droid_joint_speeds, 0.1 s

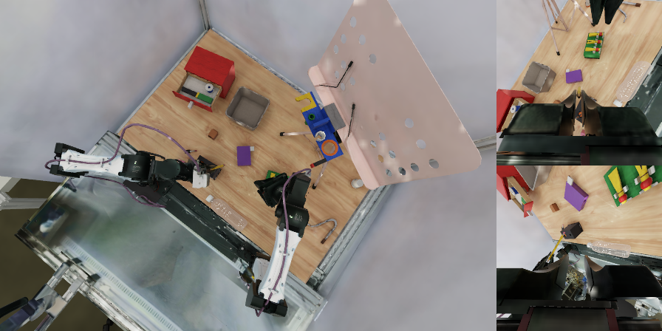R joints 19 82 83 -67 -27 50, 247 -116 235, 20 54 -82, -36 -73 -57, 32. L joints -59 53 51 -25 -9 15, 193 61 239, 59 -67 -45, -81 -51 -29, 8. Camera 170 -107 1087, 13 8 -99, 60 -80 1

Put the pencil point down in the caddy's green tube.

[0.11, 0.24, 0.29, 0.30, -0.13, 0.45, 0.66, -0.11, -0.08, -0.20, 0.36, -0.12, 0.21, 1.00]
